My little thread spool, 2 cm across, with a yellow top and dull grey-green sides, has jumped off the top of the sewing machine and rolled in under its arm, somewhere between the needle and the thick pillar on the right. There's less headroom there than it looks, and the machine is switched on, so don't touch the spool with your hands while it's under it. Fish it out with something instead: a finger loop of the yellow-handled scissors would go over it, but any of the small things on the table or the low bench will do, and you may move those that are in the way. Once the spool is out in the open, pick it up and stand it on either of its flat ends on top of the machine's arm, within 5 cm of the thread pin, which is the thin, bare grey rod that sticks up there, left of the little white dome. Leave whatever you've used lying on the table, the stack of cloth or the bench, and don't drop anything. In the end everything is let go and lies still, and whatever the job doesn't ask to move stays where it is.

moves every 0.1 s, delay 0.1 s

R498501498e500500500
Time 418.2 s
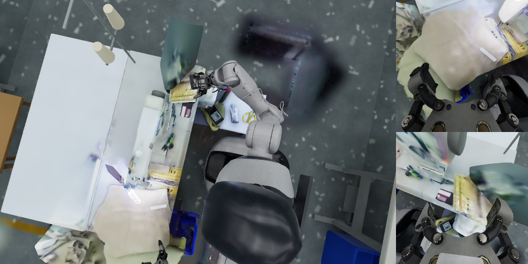C586 R489757330418557490486497599121e595742285 L437756112435560546558500581121e550738106

R492505491499500499500e498500501
R483509481498500497500e497500503
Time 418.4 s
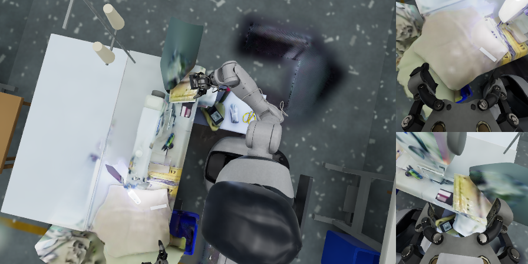C586 R488758329419558491487498599121e595742285 L437756112435560546558500581121e550738106

R476513471498499496500e495500505
R471514462498498495500e493501506
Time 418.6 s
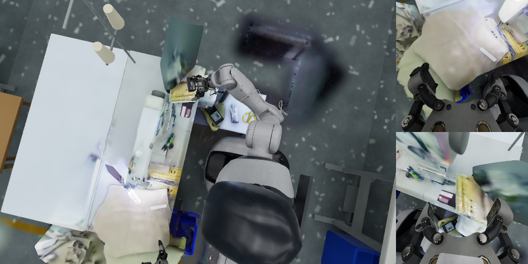C586 R483761324421560490488500599121e594742285 L437756112435560546558500581121e550738106

R468517454498499495500e492501506
R468517447499499495500e492501506
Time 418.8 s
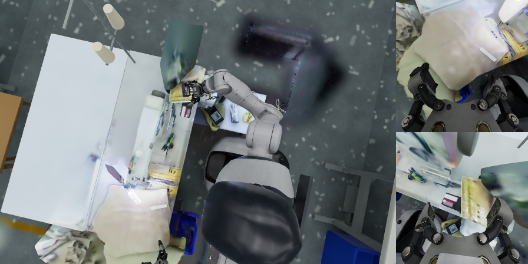C586 R477765316423563490489503599121e593742286 L437756112435560546558500581121e550738106

R471517441499499495500e492501506
R473515437500499497500e492500507
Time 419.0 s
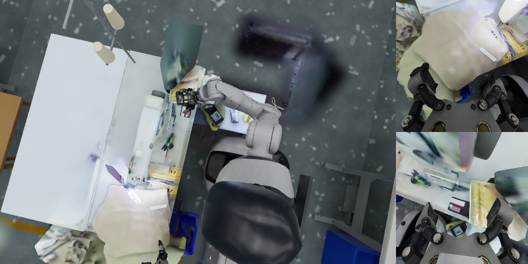C586 R473768308425566490490504599121e592742287 L437756112435560546558500581121e550738106

R478513435501499498500e492500507
R484511434502499499500e493500507
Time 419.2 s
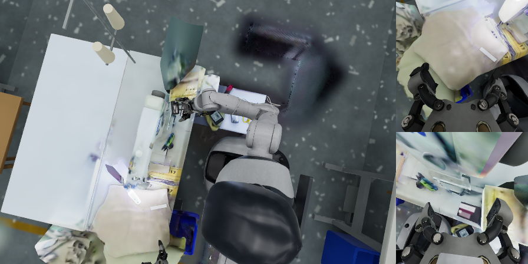C586 R467772293427568491491504600121e590743289 L437756112435560546558500581121e550738106

R490507436502499501500e493499506
R495503438502499502500e494499506
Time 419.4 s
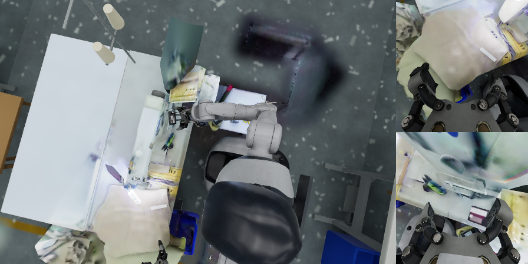C586 R464774281427568493492502600121e589743290 L437756112435560546558500581121e550738106

R500501444502500502500e494499506
R503498449501500503500e495499505
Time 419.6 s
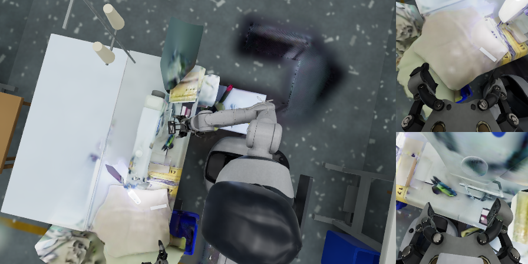C586 R464775273426567495493501600121e588742290 L437756112435560546558500581121e550738106

R506496456500499503500e496499504
R507496465500499503500e497499504
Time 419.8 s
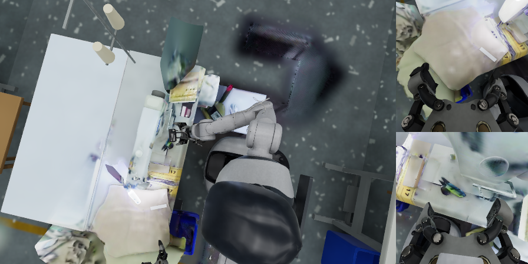C586 R465775264425566496494500600121e587742291 L437756112435560546558500581121e550738106

R505496475e498499503
R504497485500500502500e498499502
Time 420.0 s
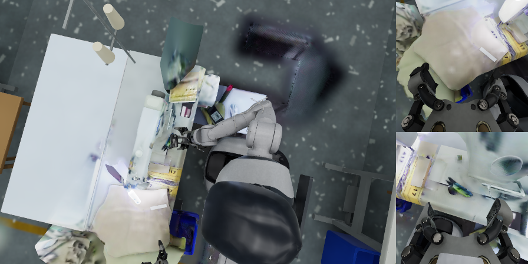C586 R466774257424564496494500600121e586742292 L437756112435560546558500581121e550738106

R501497494e499499502
R500499498
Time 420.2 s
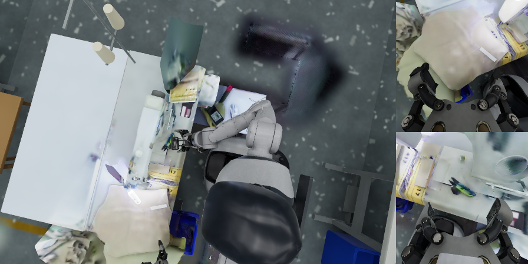C586 R466774255423564496495500600121e586742292 L437756112435560546558500581121e550738106

hold
hold
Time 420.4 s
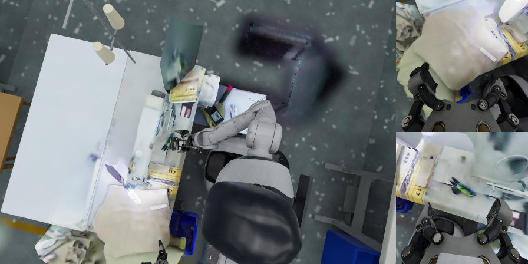C586 R467773255423563496495500600121e586742292 L437756112435560546558500581121e550738106

hold
R495503489501501500492
R491508479501503501492
R489512469499504501486
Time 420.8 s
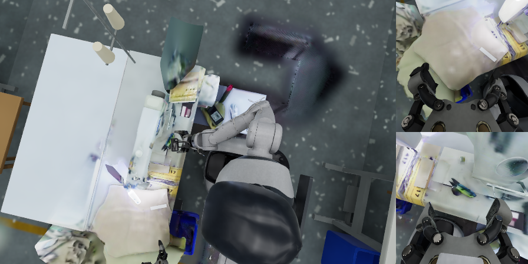C586 R465774253422563498496498600117e584744290 L437756112435560546558500581121e550738106

R489513468499504501490
R488512468500504501486
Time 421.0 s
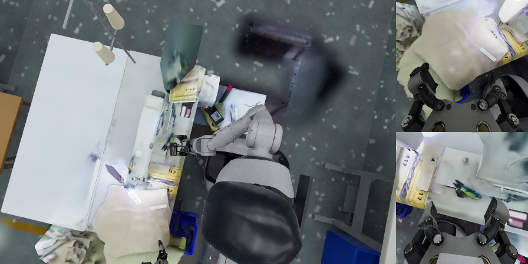C586 R463777246422562502501498600106e581747284 L437756112435560546558500581121e550738106

R488512468500504500490
R488512467500504500486
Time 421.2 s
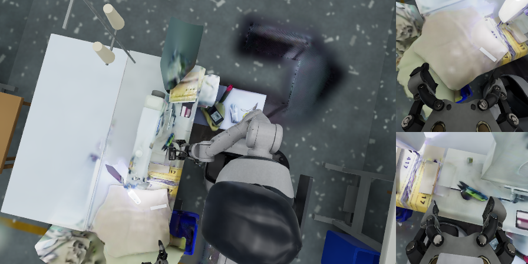C586 R460780241421562505504497600098e577750278 L437756112435560546558500581121e550738106

R488512468500504501490
R489512467500504501486
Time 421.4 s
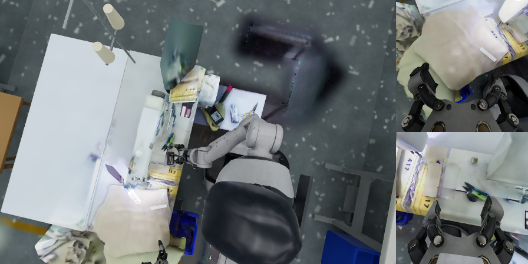C586 R458782237421561507506497600092e575751274 L437756112435560546558500581121e550738106

R489512468500504501490
R488511467500504501485
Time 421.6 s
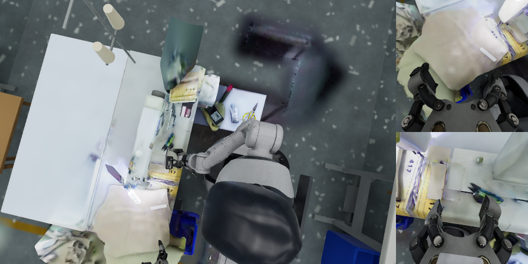C586 R456785229421560511511496599082e571753267 L437756112435560546558500581121e550738106

R488512469500504501490e492502457
R492507479499502500494e500500466
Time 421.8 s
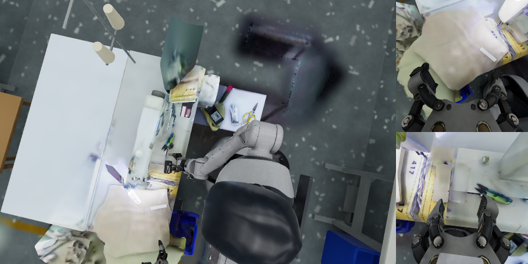C586 R453786224420558514513495599073e570753260 L437756112435560546558500581121e550738106

R496509482498502499494
R495510485500502500495
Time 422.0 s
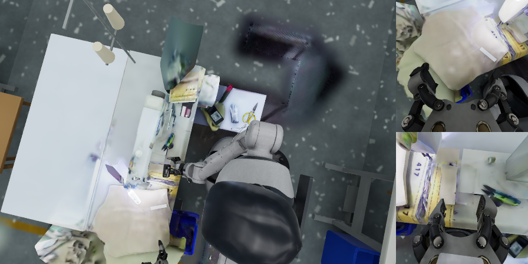C586 R452787221421559514514496599072e569753255 L437756112435560546558500581121e550738106

R495510483
R495506488e500497479
